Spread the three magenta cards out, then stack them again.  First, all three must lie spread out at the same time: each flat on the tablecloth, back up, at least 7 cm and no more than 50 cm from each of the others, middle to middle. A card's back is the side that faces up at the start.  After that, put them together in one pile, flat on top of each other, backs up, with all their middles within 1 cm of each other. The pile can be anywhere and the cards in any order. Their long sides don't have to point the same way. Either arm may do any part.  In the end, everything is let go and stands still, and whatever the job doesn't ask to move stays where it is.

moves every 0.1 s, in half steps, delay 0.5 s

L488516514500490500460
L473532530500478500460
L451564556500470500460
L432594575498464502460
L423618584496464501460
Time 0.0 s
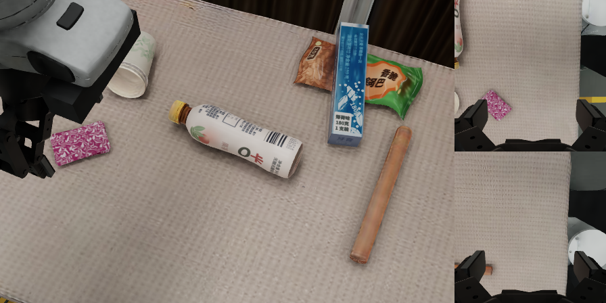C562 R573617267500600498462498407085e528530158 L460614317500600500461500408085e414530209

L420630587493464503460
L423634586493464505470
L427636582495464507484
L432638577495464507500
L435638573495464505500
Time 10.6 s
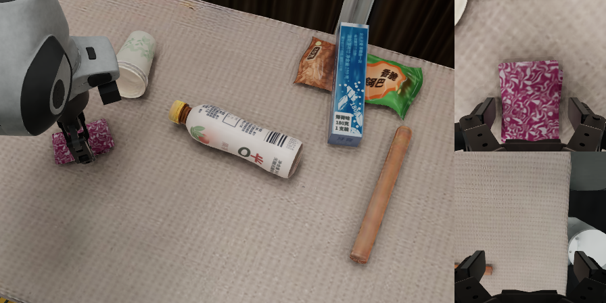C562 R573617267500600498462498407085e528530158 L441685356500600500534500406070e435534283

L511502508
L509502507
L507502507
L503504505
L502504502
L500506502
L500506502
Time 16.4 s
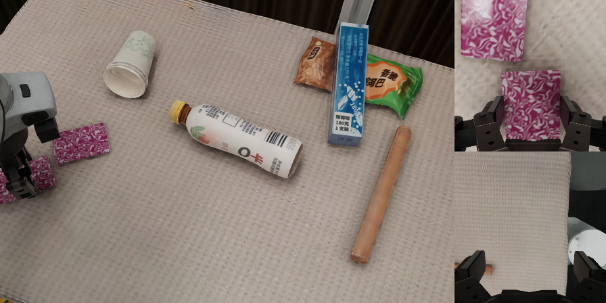C562 R573617267500600498462498407085e528530158 L422684339499600499538499407053e429529275

L499504504
L499504504
L501504504
L502504502
hold
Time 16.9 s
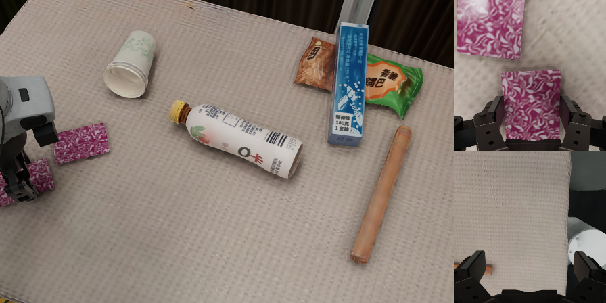C562 R573617267500600498462498407085e528530158 L421685339499600499537499407053e428529275

hold
hold
hold
hold
L500498500500498500517
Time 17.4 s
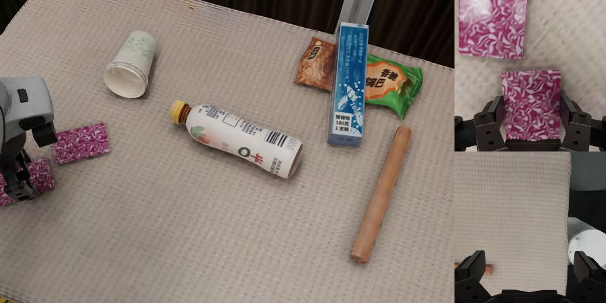C562 R573617267500600498462498407085e528530158 L421685339500600500537500407053e429530276

L500498500500498500517
L500490500500498500517
L500484500500498500509
L509472509500504500500
L518460517500508500500
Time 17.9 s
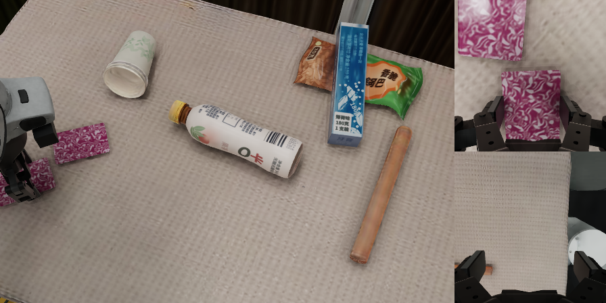C562 R573617267500600498462498407085e528530158 L422686339500600500537500407053e429530276

L541458536500512500500
L561460549498516500500
L558466545498514500500
L562476548498514502500
L556484545498510502500
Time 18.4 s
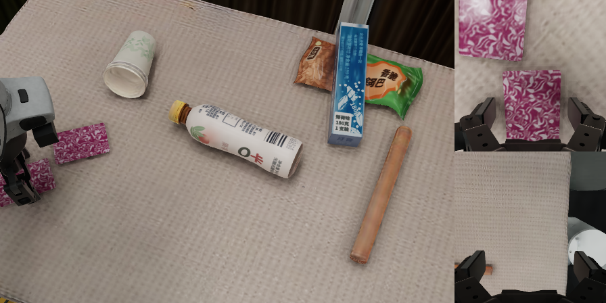C562 R573617267500600498462498407085e528530158 L422685340500600501537500407070e429530276

L552492542495508503500
L538498532495506503500
L530510529495504505500
L523516526495500505500
L521518523495500505500
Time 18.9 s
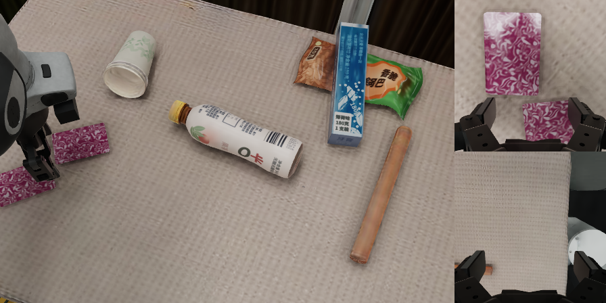C562 R573617267500600498462498407085e528530158 L432680349502600502529502404070e431530275

L521518523495500505500
L517512519495500505500
L512514514495498503500
L507514509
L503516507
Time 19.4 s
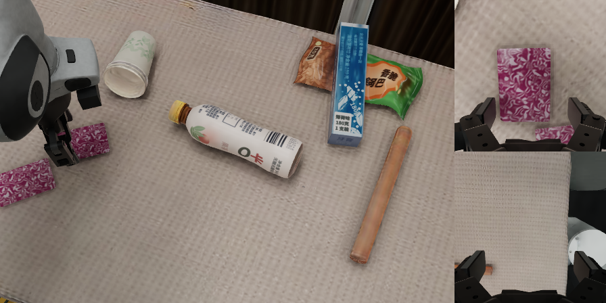C562 R573617267500600498462498407085e528530158 L437680353502600502526502403070e433531278

L503516507
L503516507
L503512508
L503508508
L502504510
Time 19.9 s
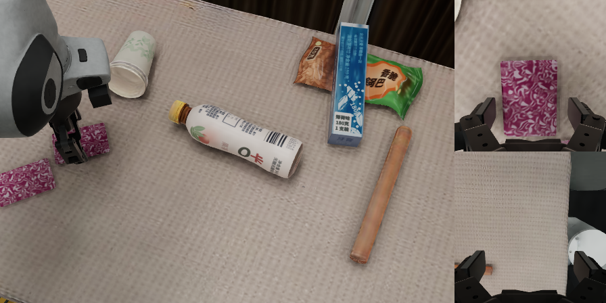C562 R573617267500600498462498407085e528530158 L440683355502600501526500403070e434533281

L504500511
L504500511
L504500511
L503500508
L501502504
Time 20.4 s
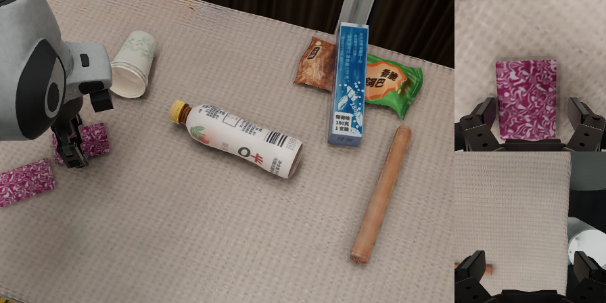C562 R573617267500600498462498407085e528530158 L439685354501600500526500403070e434534283

hold
hold
hold
hold
L498498500
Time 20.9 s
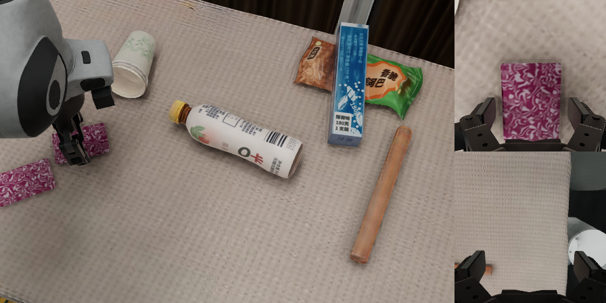C562 R573617267500600498462498407085e528530158 L440685356502600501527500404070e435534284

L496498499
L496498499
L496498499
L496498497
hold
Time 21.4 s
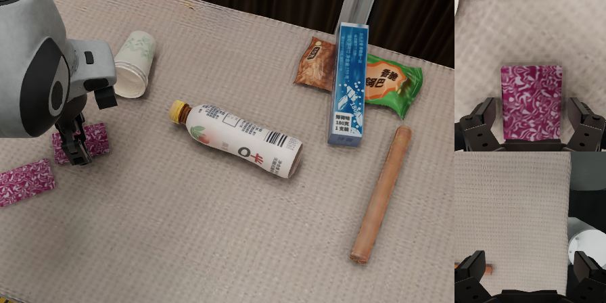C562 R573617267500600498462498407085e528530158 L440686356501600500527500404070e435534284

hold
hold
hold
L500498500500500500470
L500498500500500500470
L500498500500500500471
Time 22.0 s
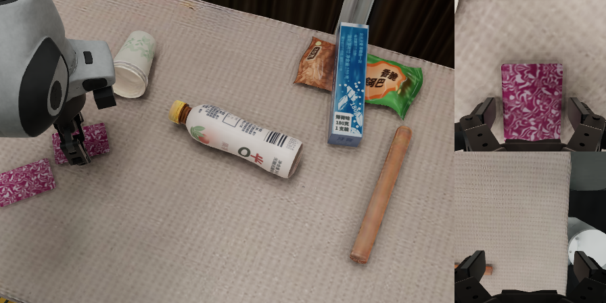C562 R573617267500600498462498407085e528530158 L440686356501600500527500404070e435534284

L500498500500500500485
L500500498500500500488
L500500498500500500488
L500500498500500500488
hold
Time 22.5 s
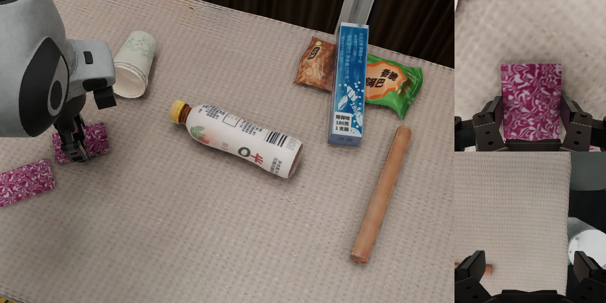C562 R573617267500600498462498407085e528530158 L440685356501600500527500404053e435534284

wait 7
L500488498
L500478498
L509468483
L517458468
L529462442
L536470418
L529478423
L527486427
L523490439
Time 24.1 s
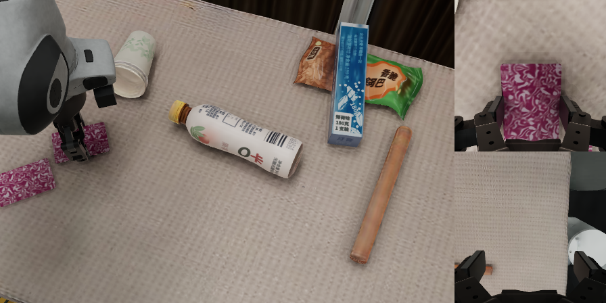C562 R573617267500600498462498407085e528530158 L440684355500600499527499404053e435534283

L520494446506498499490
L519494454506498499490
L515492470
L511496479
L510500485
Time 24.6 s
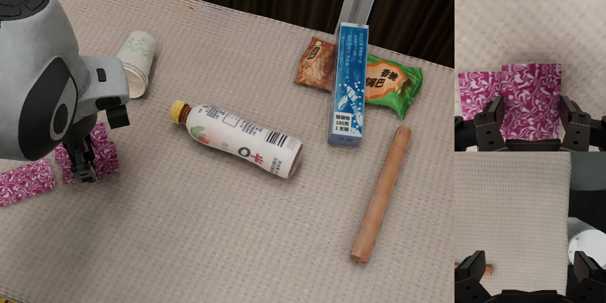C562 R573617267500600498462498407085e528530158 L446682343500600498527498404053e436530275

L510504487
L510508487
L510510487
L509512491
L509516495
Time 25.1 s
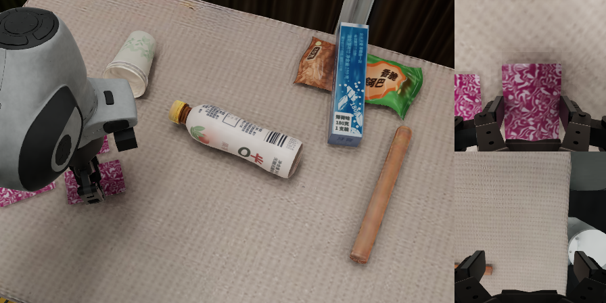C562 R573617267500600498462498407085e528530158 L449682337499600498528498404053e436528272

L508514499
L508512503
L508512503
L508512503
L508512503
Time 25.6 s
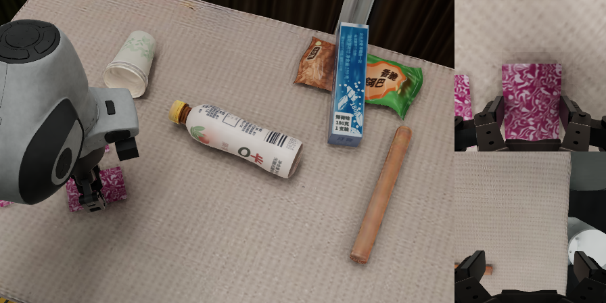C562 R573617267500600498462498407085e528530158 L449684334499600499527499404053e436528272

L508512503
L506510503
L502508502
hold
hold
L497496504
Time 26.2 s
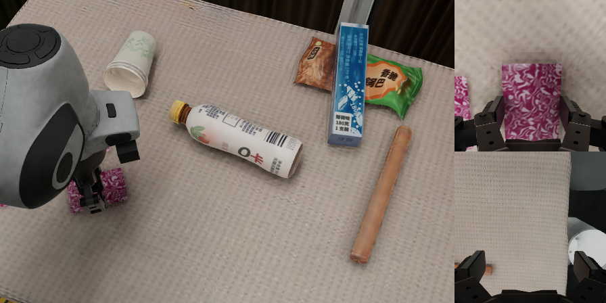C562 R573617267500600498462498407085e528530158 L450684334500600500527500404053e437529272

L497496504
L500496502
L502496502
L502496502
L502496502
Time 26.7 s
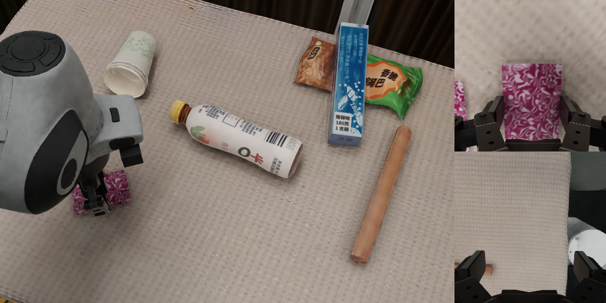C562 R573617267500600498462498407085e528530158 L450686334500600500528500404053e437529274

L500496502
L500496502
hold
hold
hold
hold
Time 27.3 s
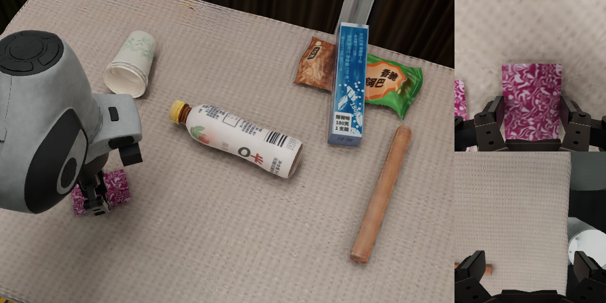C562 R573617267500600498462498407085e528530158 L450686334500600500528500404053e437529274

L498498498500500500517
L498496498500500500517
L498490498500500500517
L498484498500500500510
L493472509
L487460520
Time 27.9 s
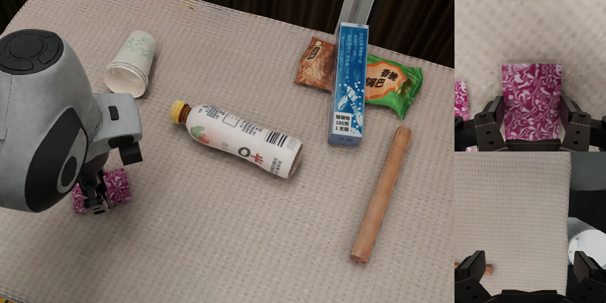C562 R573617267500600498462498407085e528530158 L450686335500600500528500404053e437529274

L473464545498502502500
L462470567
L462482565
L460496569
L462508563498502502500
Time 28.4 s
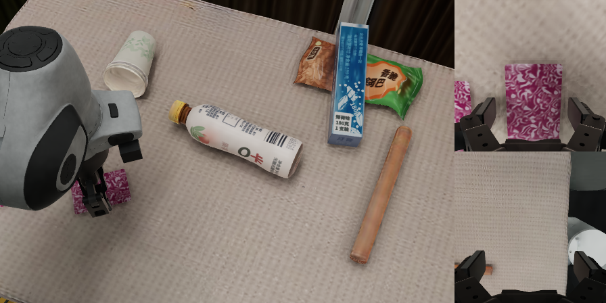C562 R573617267500600498462498407085e528530158 L450683336501600501528501404070e436529273

L467518562
L475526549
L480536540
L485542532
L486542526
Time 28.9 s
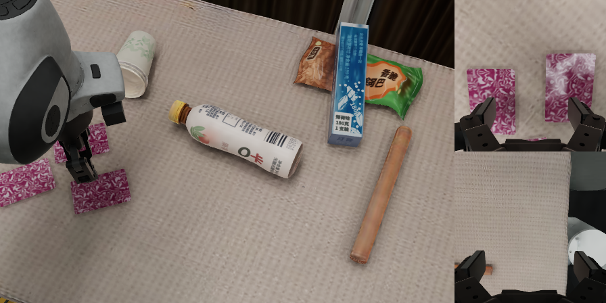C562 R573617267500600498462498407085e528530158 L444677347501600502527502404070e434528272

L488540525
L489538519
L494538515
L497538510
L497536510
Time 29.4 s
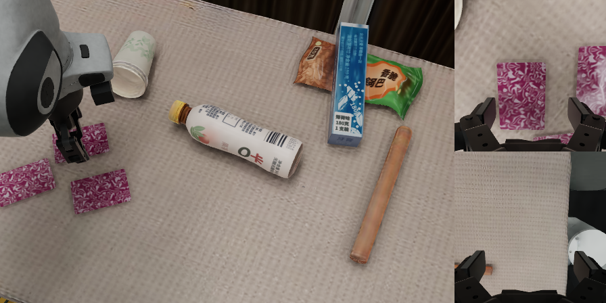C562 R573617267500600498462498407085e528530158 L441679354501600502526501404070e434530277

L499536510
L499530510
L499526510
L499522510
L501520510
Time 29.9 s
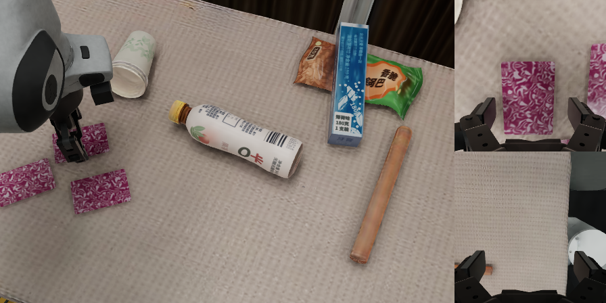C562 R573617267500600498462498407085e528530158 L440683355501600500526500404070e434533281

L501518510
L501518508
L501514504
L502508502
hold
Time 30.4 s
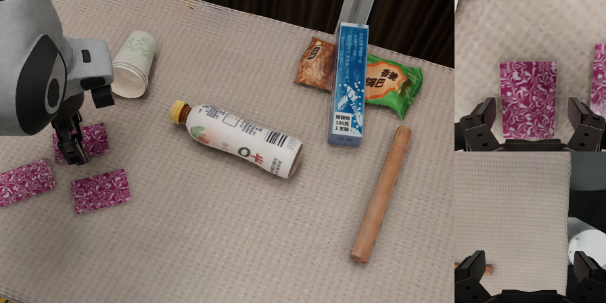C562 R573617267500600498462498407085e528530158 L440684355501600500526500404070e435534283

hold
L500494500
L500494498
L498496498
L498496498
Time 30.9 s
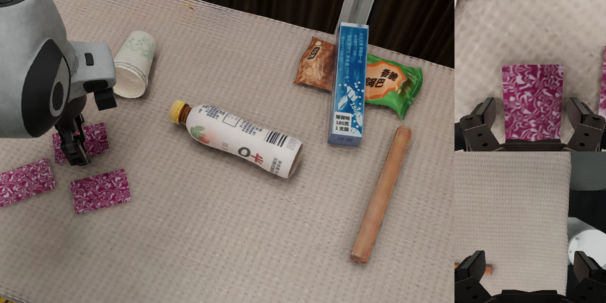C562 R573617267500600498462498407085e528530158 L440687356500600500526500403070e435535285

L499496496
L501496496
L501496496
L501496496
L501496496500502500470
L501496496500502500470
L501496496500502500471
L499500492498502500485
L499506492498502502488
L499504496498500500488
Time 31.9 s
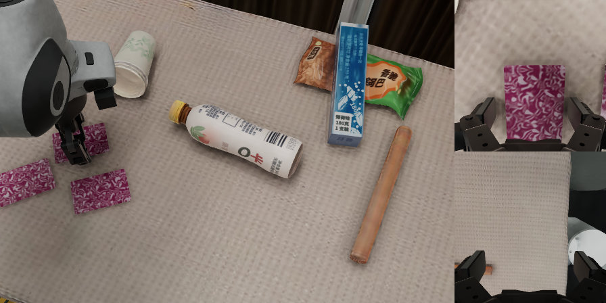C562 R573617267500600498462498407085e528530158 L440687357500600500526500404070e435535286

L498502500500500500488
hold
hold
hold
hold
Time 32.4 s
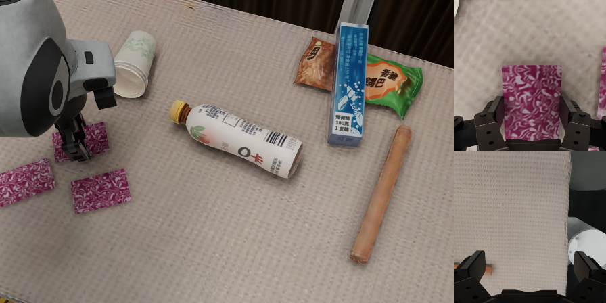C562 R573617267500600498462498407085e528530158 L440686356501600500526500403053e435535285

L498492500
L498480500
L504468488
L509456477
L523456451500498500490
L535458426
L535466430
L539474427
L538478433
L535482438502496502490
L527484455
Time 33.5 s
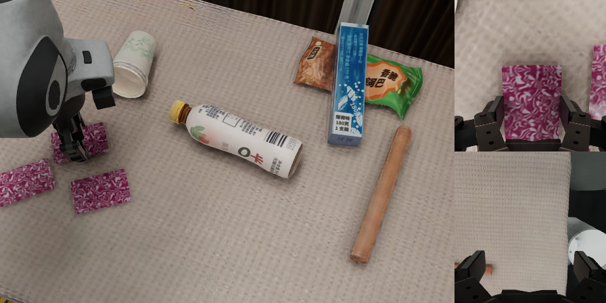C562 R573617267500600498462498407085e528530158 L441684354501600500526500403053e435533282

L522490463504498503490
L519494470506498503490
L518496472506498503490
L518498474506498503490
L519496479
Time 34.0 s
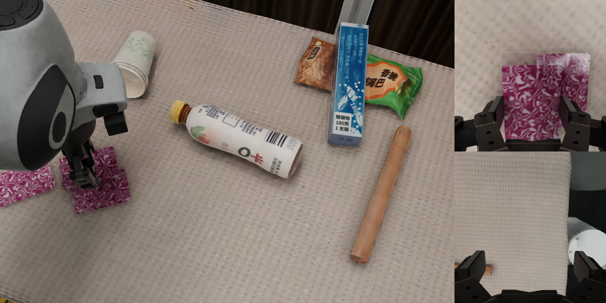C562 R573617267500600498462498407085e528530158 L447682341502600498526498404053e435529274

L516496486
L513498494
L510502498
L508506499
L508508499
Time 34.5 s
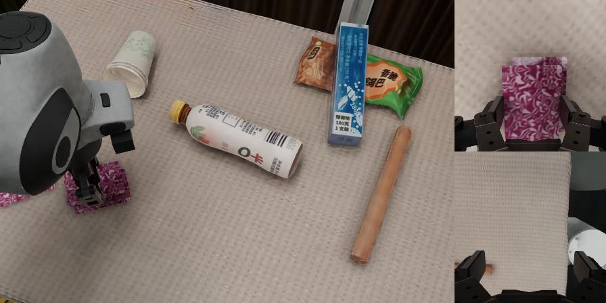C562 R573617267500600498462498407085e528530158 L449683336501600499527498404053e436528272

L508506501
L510506501
L510506503
L510504503
L510504503
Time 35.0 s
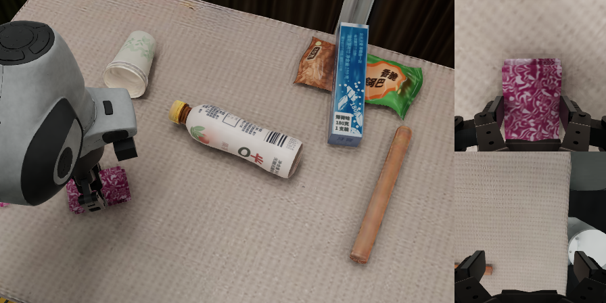C562 R573617267500600498462498407085e528530158 L449684334501600499527499404053e436528272

L508506503
L506506501
L502504500
L498502502
L495500503
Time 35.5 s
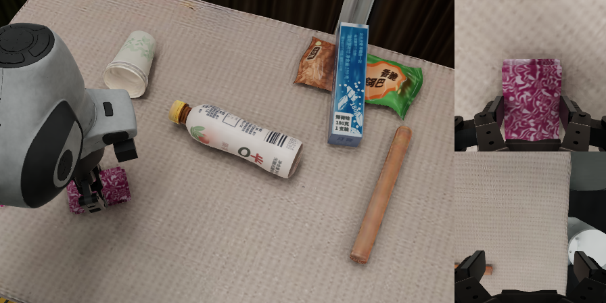C562 R573617267500600498462498407085e528530158 L450684334501600500527500404053e436528272

L495498503
L495498503
L497498504
hold
hold
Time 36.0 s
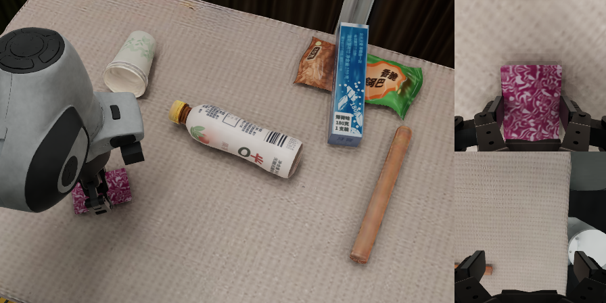C562 R573617267500600498462498407085e528530158 L451685334501600500528500404053e437529273

hold
hold
hold
hold
hold
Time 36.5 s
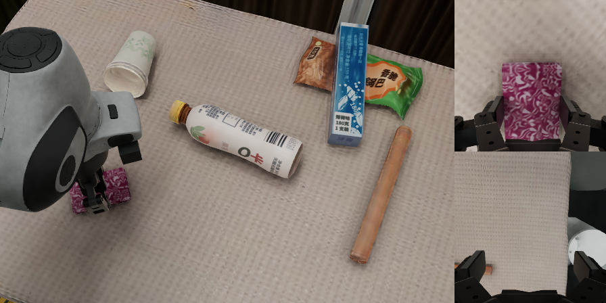C562 R573617267500600498462498407085e528530158 L450684335500600501528501404053e437529273

hold
L500500498498500500518
L500498498498500500518
L500492498498500500518
L500486498498500500510
L484476500498496500500
L469466502498494500500
L441466503498490500500
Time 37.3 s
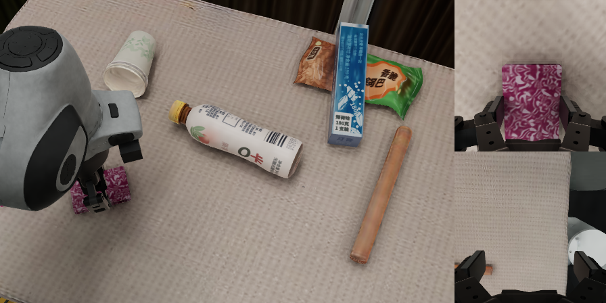C562 R573617267500600498462498407085e528530158 L450684335500600501528501404060e437529273

L421468504500490500500
L429474502500492500500
L421480499500492500500
L418486496498492498500
L436488493498494498500
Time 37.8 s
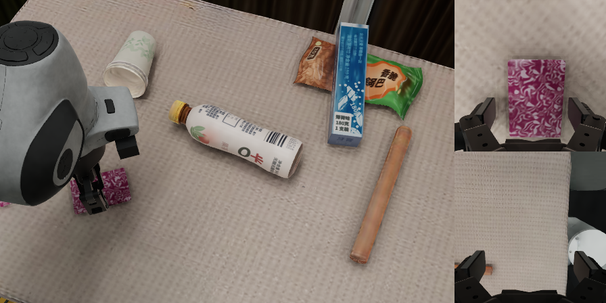C562 R573617267500600498462498407085e528530158 L448683336500600500530500405070e436528272

L434490494498494498500
L440492495498494498500
L444492496498494498500
L458494496498494498500
L466502497
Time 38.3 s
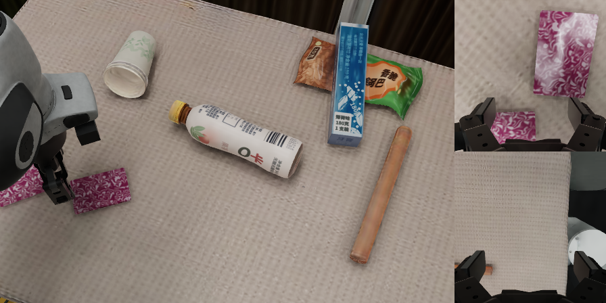C562 R573617267500600498462498407085e528530158 L433681339499600501536501407070e432528271

L474508498
L478514499
L480516499
L486522500
L492524503
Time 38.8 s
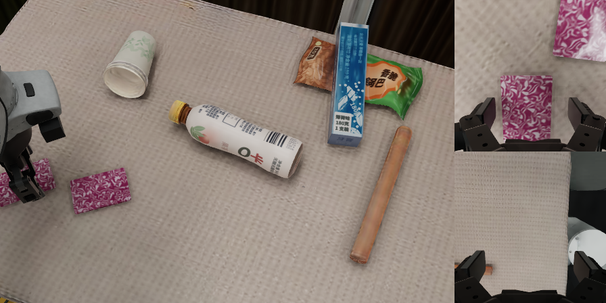C562 R573617267500600498462498407085e528530158 L423681339499600501539501408070e429528271

L495526503
L499526504
L499526504
L501520504
L501516504
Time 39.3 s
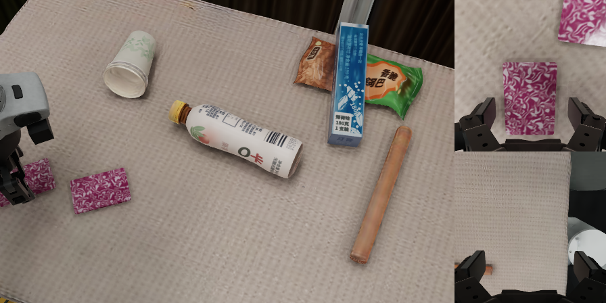C562 R573617267500600498462498407085e528530158 L420682338499600500539500408070e428528272

L501510504
L501508504
L501506504
L502506502
L502506502
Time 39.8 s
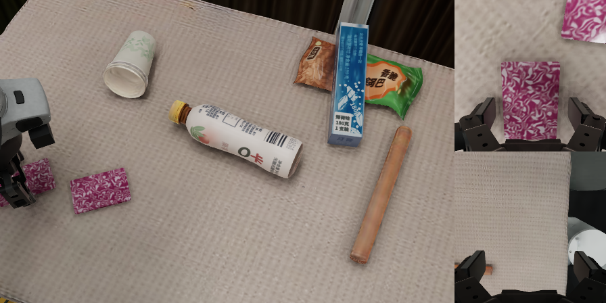C562 R573617267500600498462498407085e528530158 L420686338498600499539500408070e429530276

L500506500
hold
hold
hold
hold
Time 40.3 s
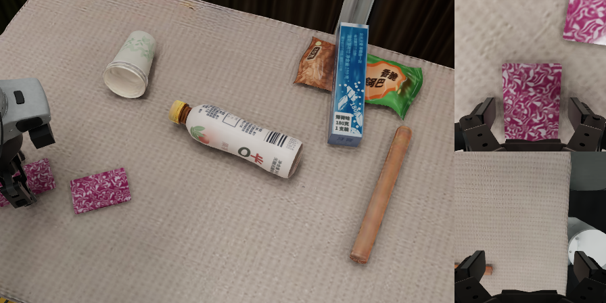C562 R573617267500600498462498407085e528530158 L420686338499600500540500408070e429530276

hold
hold
hold
L500498500500500500470
L500498500500500500470
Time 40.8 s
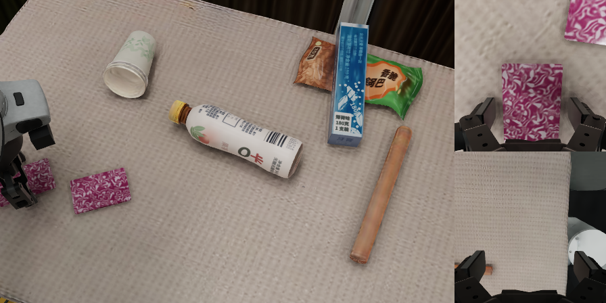C562 R573617267500600498462498407085e528530158 L420687339500600500540500408070e429530277

L500498500500500500470
L501496496500500500485
L501498494500500500488
L501498494500500500488
L501498494500500500488
L501498494
L501498494
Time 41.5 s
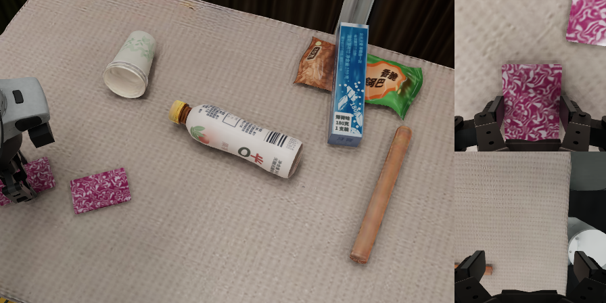C562 R573617267500600498462498407085e528530158 L420686339500600500540500408053e429530277

L501498494
L501498494
L501486494
L501476496
L511462496500504500490
L519450493500508500490
L548450487498512500490
L574454481498512500490
L564466479498508500490
L572474476498508502490
L578480475498508502490
L562484479498506502490
L566486479500508502490
